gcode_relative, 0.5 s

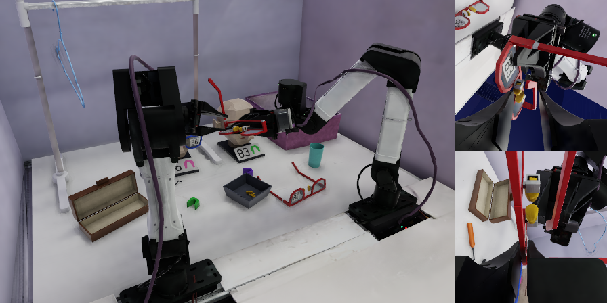R 249 38 221, -17 99 0, 33 6 94, 4. L 246 79 255, 4 -94 -34, 38 -30 87, 29. Camera -466 417 610, 78 -39 -49, -45 -89 1

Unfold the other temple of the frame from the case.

T1 G91 G1 X0.0 Y0.0 Z0.0 A0.0 B0.0 C0.0 S0.0
T2 G91 G1 X1.9 Y-17.2 Z-4.8 A0.3 B0.2 C1.3 S30.3
